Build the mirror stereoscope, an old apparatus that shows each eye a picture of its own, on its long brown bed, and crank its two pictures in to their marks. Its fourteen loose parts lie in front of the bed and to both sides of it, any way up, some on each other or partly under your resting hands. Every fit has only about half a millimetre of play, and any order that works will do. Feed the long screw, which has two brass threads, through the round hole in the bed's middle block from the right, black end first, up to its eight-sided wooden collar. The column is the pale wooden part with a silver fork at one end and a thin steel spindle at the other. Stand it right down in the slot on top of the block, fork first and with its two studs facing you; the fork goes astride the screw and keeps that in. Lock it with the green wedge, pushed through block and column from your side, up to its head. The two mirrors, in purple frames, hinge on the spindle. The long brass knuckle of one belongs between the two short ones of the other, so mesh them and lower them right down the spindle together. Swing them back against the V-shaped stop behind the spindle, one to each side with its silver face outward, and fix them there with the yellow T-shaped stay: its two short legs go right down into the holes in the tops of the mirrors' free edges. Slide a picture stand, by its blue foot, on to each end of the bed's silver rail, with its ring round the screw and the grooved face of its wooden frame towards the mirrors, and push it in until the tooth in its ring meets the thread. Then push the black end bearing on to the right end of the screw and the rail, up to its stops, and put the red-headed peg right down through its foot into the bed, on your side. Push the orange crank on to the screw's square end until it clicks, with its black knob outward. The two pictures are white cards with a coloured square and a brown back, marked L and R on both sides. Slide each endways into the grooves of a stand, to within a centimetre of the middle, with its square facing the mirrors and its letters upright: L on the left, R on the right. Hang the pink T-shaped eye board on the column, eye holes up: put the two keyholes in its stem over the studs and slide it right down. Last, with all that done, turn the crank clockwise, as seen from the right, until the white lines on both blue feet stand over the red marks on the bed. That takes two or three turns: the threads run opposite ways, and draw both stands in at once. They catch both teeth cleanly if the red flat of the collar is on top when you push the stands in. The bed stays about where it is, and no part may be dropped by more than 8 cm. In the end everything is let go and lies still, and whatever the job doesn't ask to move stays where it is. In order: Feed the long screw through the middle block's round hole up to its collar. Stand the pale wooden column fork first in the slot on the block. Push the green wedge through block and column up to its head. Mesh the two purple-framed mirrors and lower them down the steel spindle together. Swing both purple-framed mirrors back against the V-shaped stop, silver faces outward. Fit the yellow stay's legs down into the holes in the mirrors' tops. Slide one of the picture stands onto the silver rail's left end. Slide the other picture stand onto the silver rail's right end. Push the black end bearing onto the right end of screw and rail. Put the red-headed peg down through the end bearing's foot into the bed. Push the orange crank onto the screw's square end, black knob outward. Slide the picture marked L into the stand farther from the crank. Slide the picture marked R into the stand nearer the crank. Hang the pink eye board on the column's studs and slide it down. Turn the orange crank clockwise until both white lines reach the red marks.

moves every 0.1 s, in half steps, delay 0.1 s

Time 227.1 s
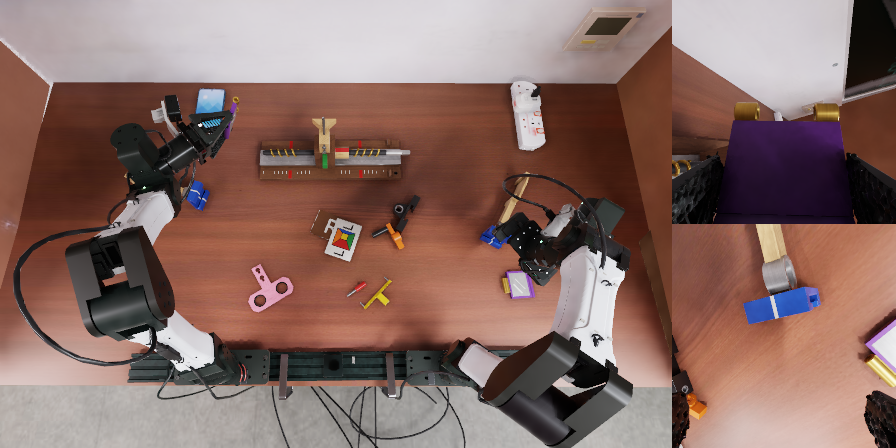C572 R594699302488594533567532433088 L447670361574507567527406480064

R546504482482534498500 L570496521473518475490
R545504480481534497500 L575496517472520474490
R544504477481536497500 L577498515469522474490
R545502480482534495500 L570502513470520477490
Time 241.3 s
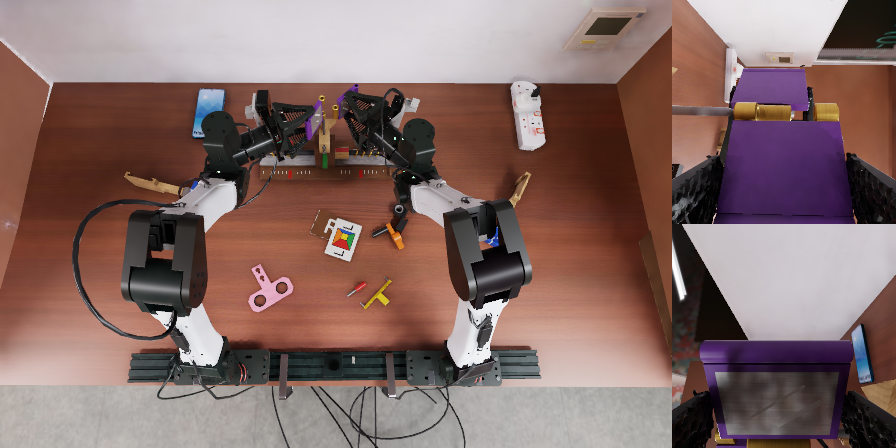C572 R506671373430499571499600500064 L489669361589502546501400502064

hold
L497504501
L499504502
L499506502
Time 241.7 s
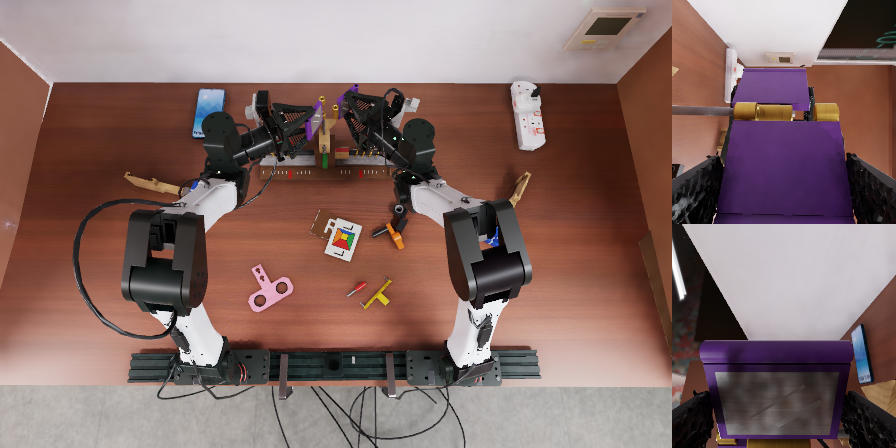C572 R506671373430499571499600501064 L489669361589501546501400502064

L500504500
L498502499
L498502499
hold
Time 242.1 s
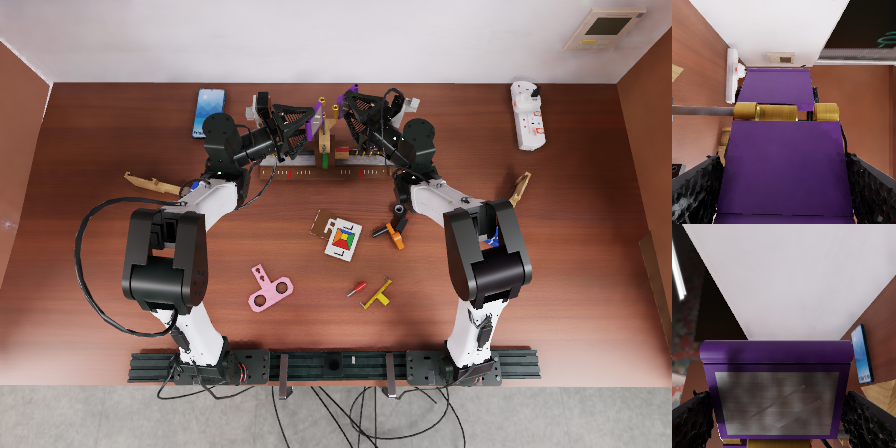C572 R506671373430499571499600501064 L489670361589501546501400502064

L499502502
L499504502
L499504502
hold
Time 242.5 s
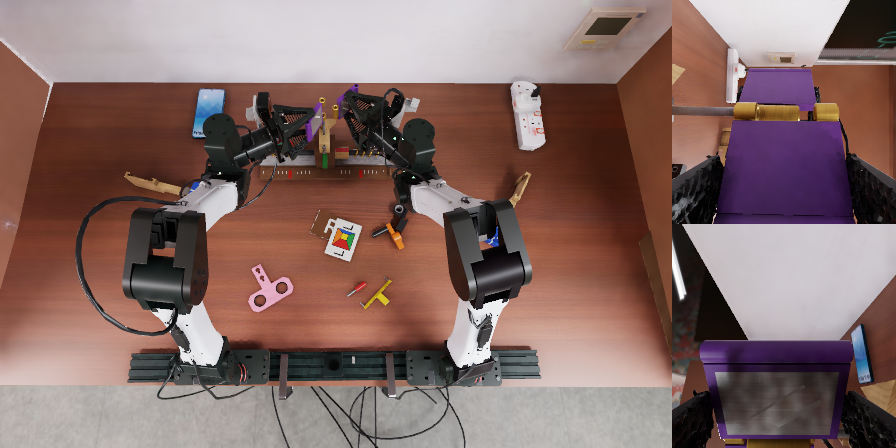C572 R506671373430499571499600501064 L489670361589501546501400502064

L498502499
L498502499
L498504499
L500504500
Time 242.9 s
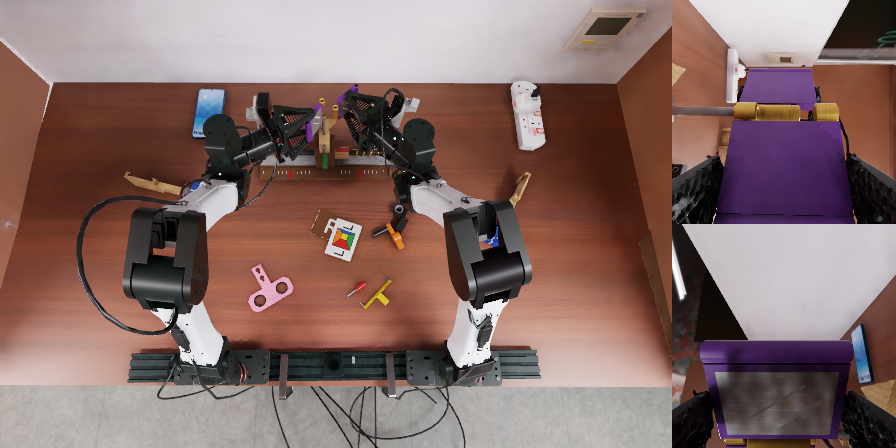C572 R506672373430499571499600501064 L489670360589501546501400501064

L499506502
L500506500
L500504500
L498502499
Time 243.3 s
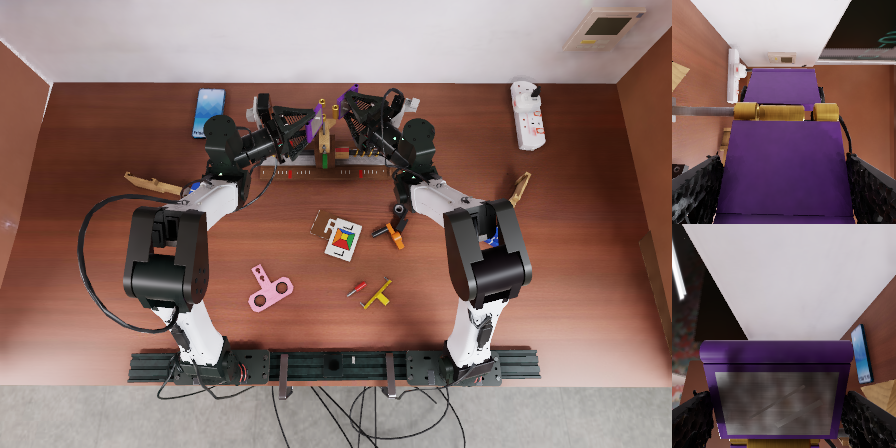C572 R506672373430499571499600501064 L489671361589501546501400502064

L500502500
L500504500
L499504502
hold
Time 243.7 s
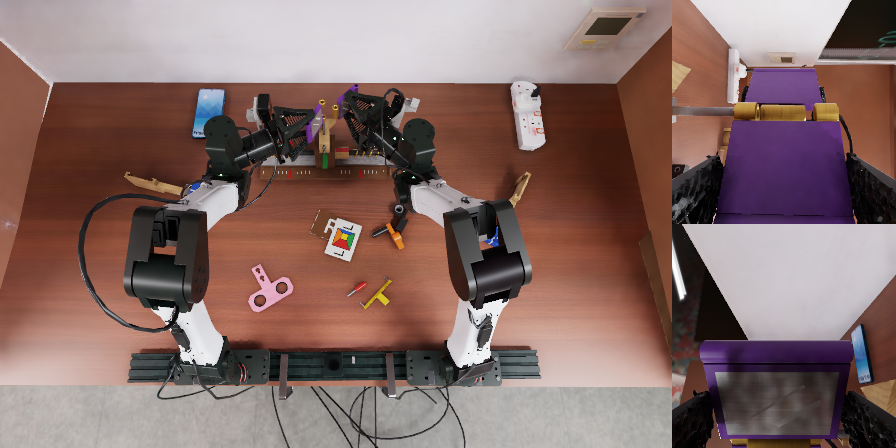C572 R506672373430499571499600501064 L489672361589501546501400501064

L498502499
hold
hold
hold
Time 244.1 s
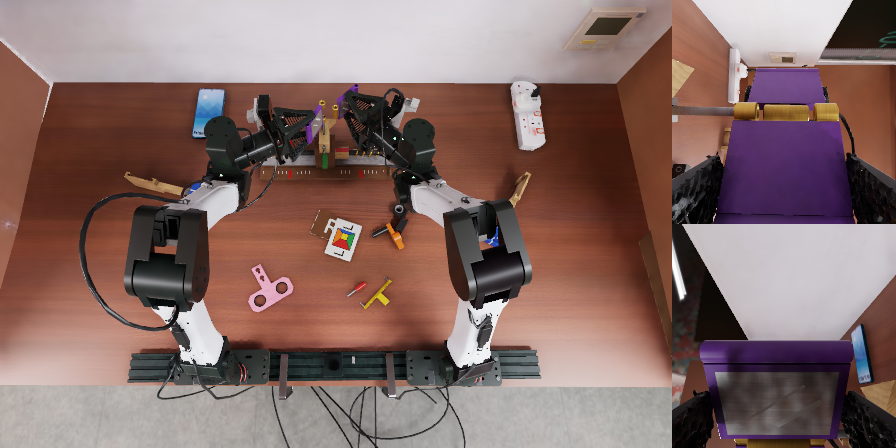C572 R506671373430499571499600501064 L489672360589501546501400501064

hold
R494500501
R490498501
R484500502
R486500500
R492502502
R499504502
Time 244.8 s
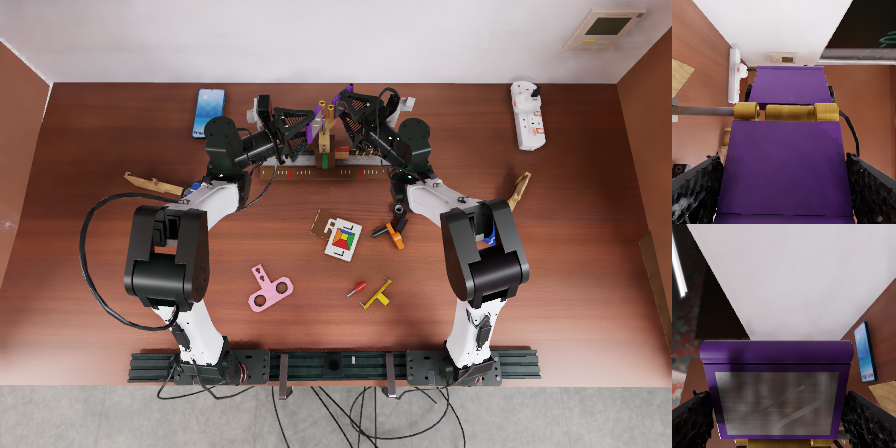C572 R503671373429498570499600501064 L489672360589501546501400501064

R503504502
R503504502
R503504502
R503504502
R503504502
R503504502
R502504501
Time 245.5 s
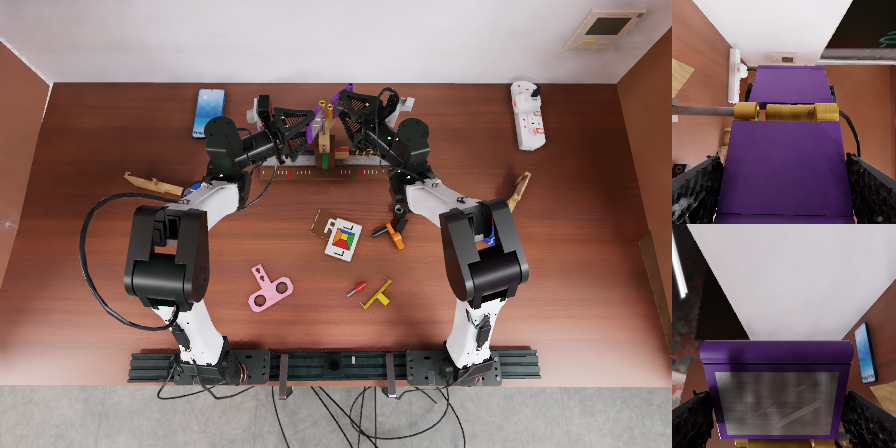C572 R503671373429498571499600501064 L489672360589501546501400502064

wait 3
R503502502
R508504503
R508502503
hold
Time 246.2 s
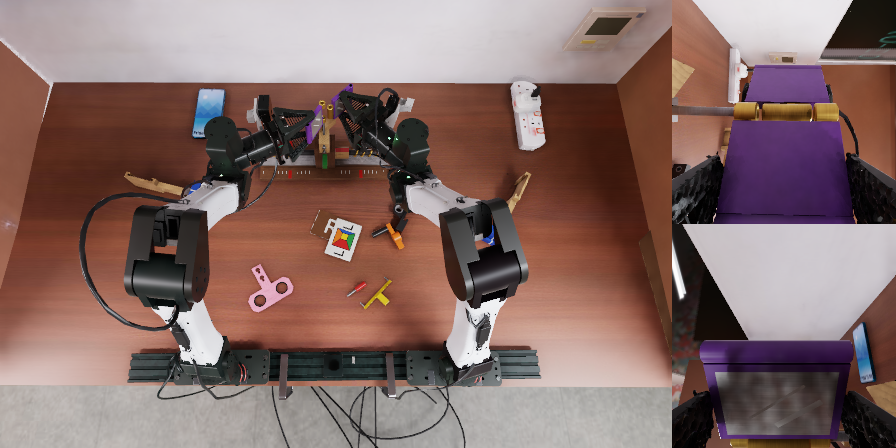C572 R503672373430499571499600501064 L489672360589501546501400502064

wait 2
R498498499
R492498497
R492498497
R494498498
R496498499
R496498499
R494498501
R493498500
R493500500
R492502497
R492502497
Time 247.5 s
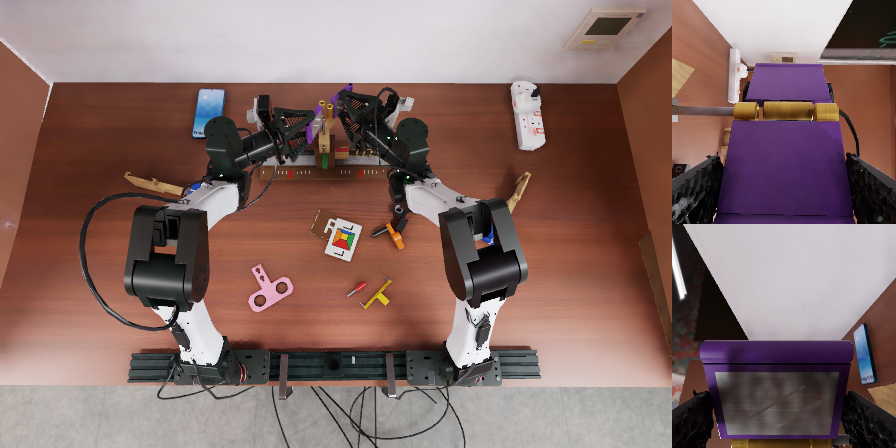C572 R503671373430499571499600501064 L489672360589501546501400502064

R492502497
R492502497
R491500499
R493500500
R496500499
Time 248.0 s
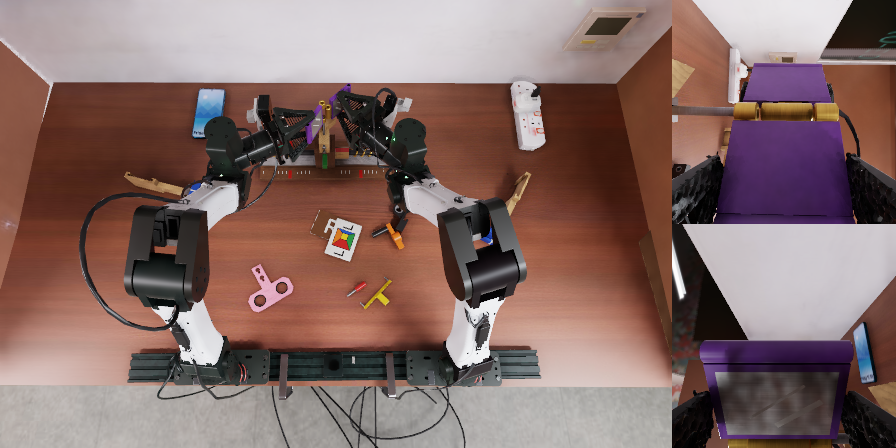C572 R502671373430499571499600501064 L489672360589501546501400501064

R496500499
R496500499
R496500499
R496498499
R496498499
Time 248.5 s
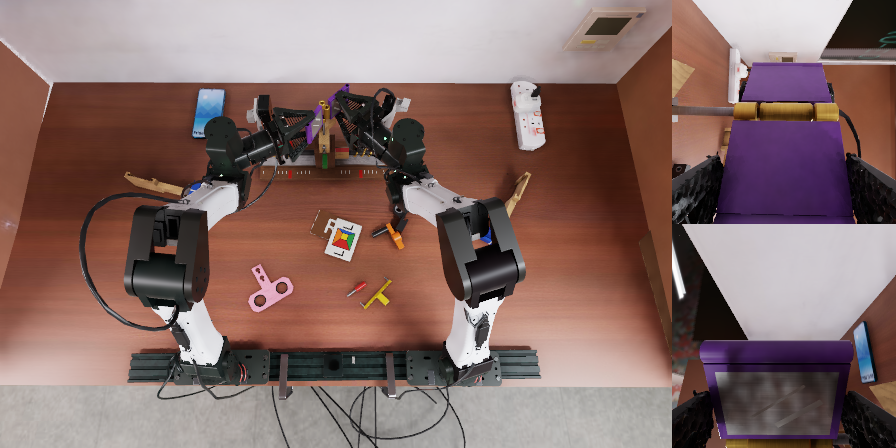C572 R501672373430499571499600501064 L489672360589501546501400501064

R496498499
R496500499
hold
R497500501
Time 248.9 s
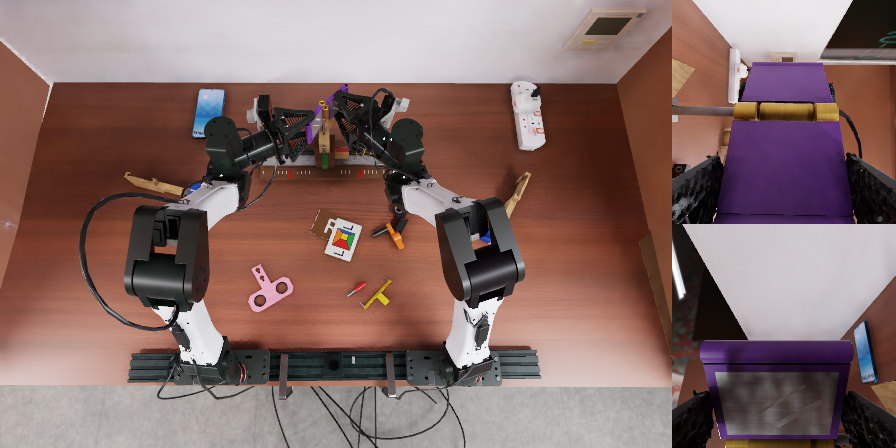C572 R501672373430499571499600501064 L489672360589501546501400501064

R497498501
R497498501
R496500499
R496500499
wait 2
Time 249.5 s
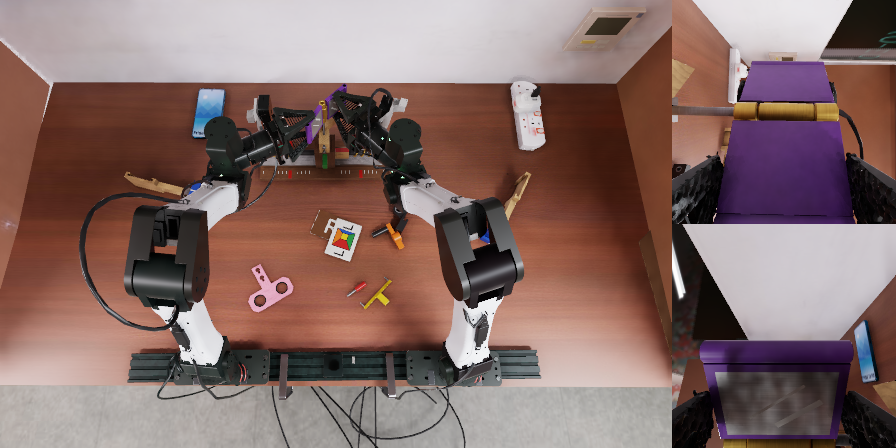C572 R500671373430499571499600501064 L489672360589501546501400501064

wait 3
R499500502 L499502502502502501490
R497502501 L497502501
hold
R498504499 L500504500
L500504500
R500504500 L500506500
R500506500 L500506500
R500506500 L500508500
R501508498 L500508500
R501508498 L500510500
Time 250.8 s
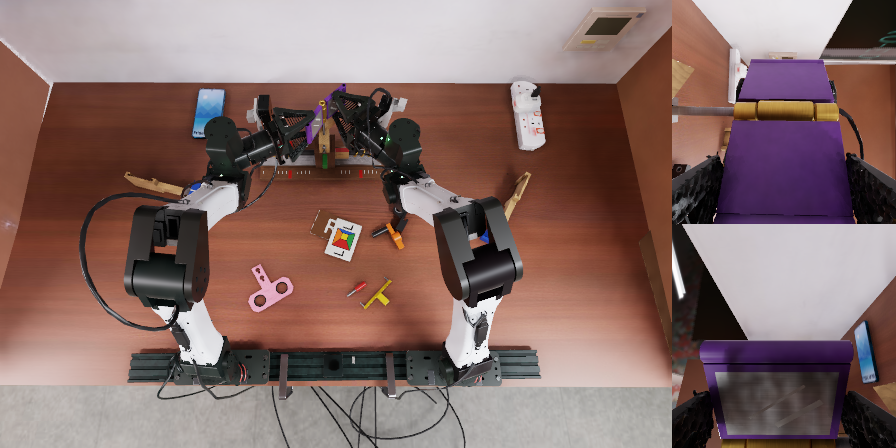C572 R500672373430499571499600501064 L489672360589501546501400501064

R499510497 L500512500
R499512497 L500512500
R501512498 L500512500
R499514497 L500514500
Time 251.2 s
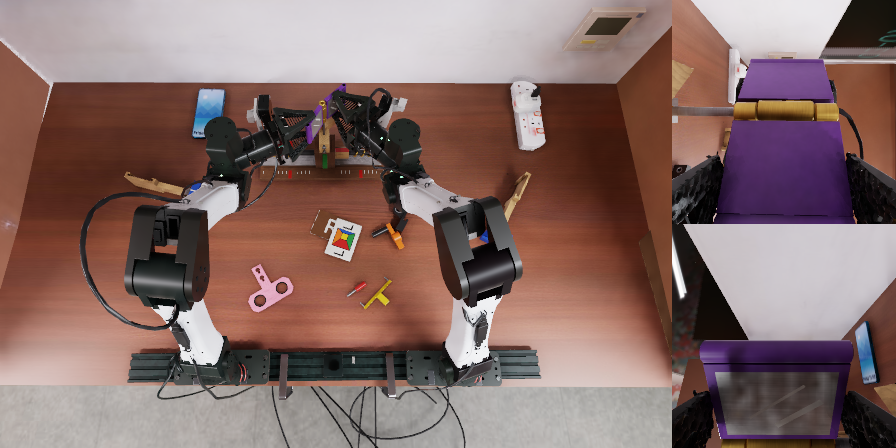C572 R500672373430498571499600501064 L489672360589501546501400501064

R499514497 L500514500
R499512497 L500512500
R499510497 L499510502
R502510497 L497508501
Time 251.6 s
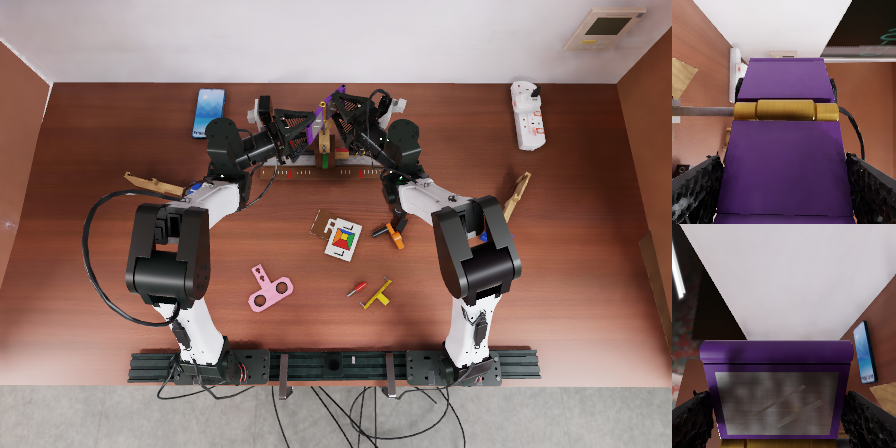C572 R499673373430499571499600501064 L489673360589501545501400500064

R502512497 L498510499
R502514497 L498510499
R502516497 L498514499
R502518497 L498516499
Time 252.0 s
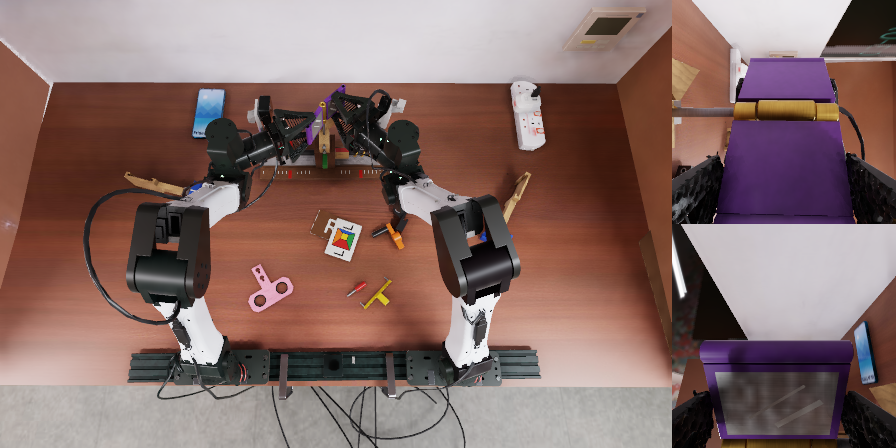C572 R499673373430498571499600502064 L489674361589501545501400499064

R502522497 L499518497
R503524495 L499518497493500500490
R503528495494500498490 L501524498493500500490
R503532495492500497490 L501528498491500499490
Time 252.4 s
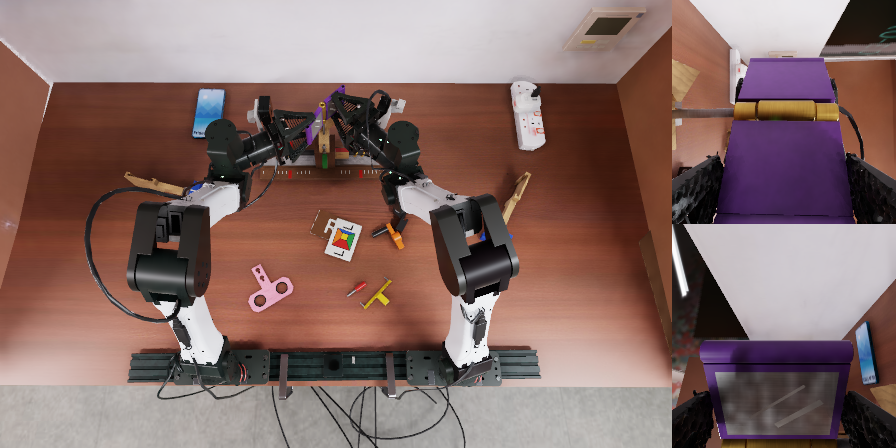C572 R499673373429497571498600503064 L489674361589500545501400498064

R503536495492500497490 L501532498491500499490
R505540496494500498490 L501534498490500501490
R503544495492500497490 L501540498488500499490
R503550495492502497490 L501544498488500499490
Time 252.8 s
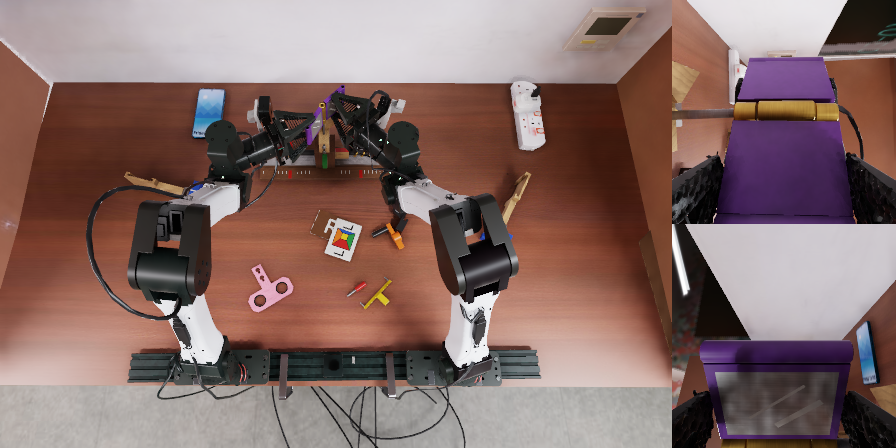C572 R499673373429496570498600504064 L489674361589499545501400496064

R505554496491502496490 L501548498488500499490
R500500500500500500490 L500500500500500500490
hold
hold
